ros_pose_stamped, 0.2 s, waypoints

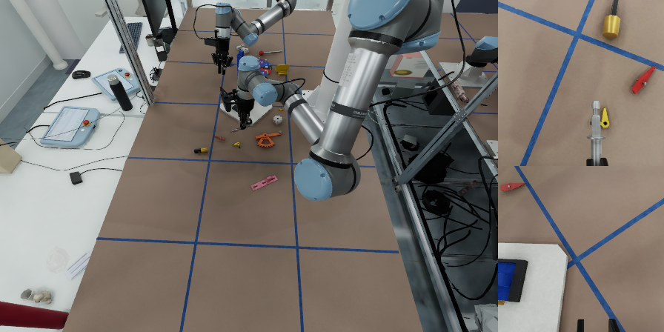R 583 -127 135, 6 40 -92, 83 -54 -17, 27. L 440 304 155, 9 4 -100, 38 -93 0, 9. Camera 383 1114 1006, 2 -57 -82, -100 -4 0
right_pose: {position: {x: 0.5833, y: -0.1265, z: 0.1355}, orientation: {x: -0.868, y: -0.453, z: -0.123, w: 0.165}}
right_gripper: {position: 0.0265}
left_pose: {position: {x: 0.4405, y: 0.3038, z: 0.1553}, orientation: {x: -0.980, y: -0.193, z: -0.047, w: 0.010}}
left_gripper: {position: 0.0090}

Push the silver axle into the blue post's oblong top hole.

right_pose: {position: {x: 0.5839, y: -0.1264, z: 0.1359}, orientation: {x: -0.868, y: -0.453, z: -0.123, w: 0.164}}
right_gripper: {position: 0.0263}
left_pose: {position: {x: 0.3946, y: 0.2112, z: 0.2076}, orientation: {x: -0.971, y: -0.239, z: 0.001, w: 0.017}}
left_gripper: {position: 0.0000}
